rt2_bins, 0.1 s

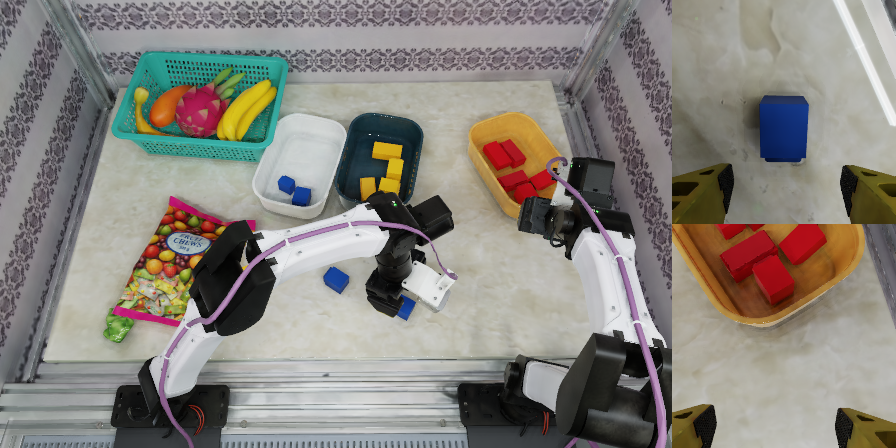R 299 -377 141, 53 -13 -83, -24 -97 0, 59. L 185 -104 74, -11 -16 -98, -86 51 1, 56. Camera -167 2 953, 49 1 -87, 0 -100 -1

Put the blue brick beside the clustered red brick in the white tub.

0 128 128 128 128 128 128 90 128 126 122 127 128 128 98
